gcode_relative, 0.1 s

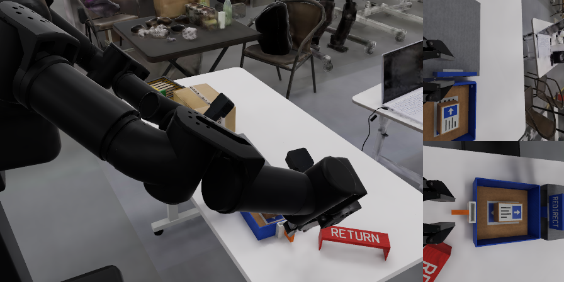R 490 -359 73, 2 43 -90, 100 -5 0, 33. L 461 -103 117, 76 -3 -65, -4 -100 0, 32. Camera 39 -869 761, 34 75 -56, 91 -42 0

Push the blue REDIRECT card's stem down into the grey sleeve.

T1 G91 G1 X0.0 Y0.0 Z0.0 A0.0 B0.0 C0.0 S32.2
T2 G91 G1 X-0.1 Y-1.3 Z-0.5 A0.1 B-0.1 C0.0 S33.1
